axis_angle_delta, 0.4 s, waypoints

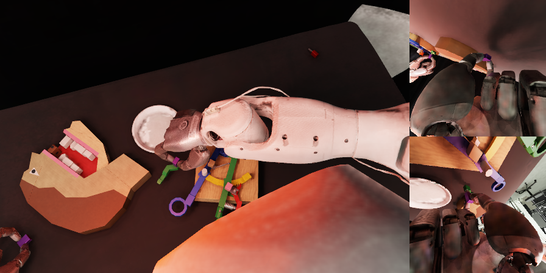R 414 43 81, -12 22 -97, -86 -50 -1, 6, tips -46 -86 191, -46 -102 194, -28 -77 96, -8 -81 89, 9 -88 81. L 380 426 40, 30 -40 -87, 87 49 8, 12, tips -49 82 191, -48 104 192, -29 79 95, -10 81 92, 9 87 82. Camera 186 62 801, 34 -14 -93, -37 -93 0

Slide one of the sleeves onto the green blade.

right position: 0.0 2.7 -3.1; rotation: 0.03 0.02 1.00 3.3; gripper: 0.0; thumb: -0.1 0.1 0.0; index: 0.0 0.1 0.0; middle: 0.0 0.0 0.0
left position: 0.0 0.0 0.0; rotation: -0.90 -0.11 0.43 0.6; gripper: 0.0; thumb: 0.0 0.0 0.0; index: 0.0 0.0 0.0; middle: 0.0 0.0 0.0
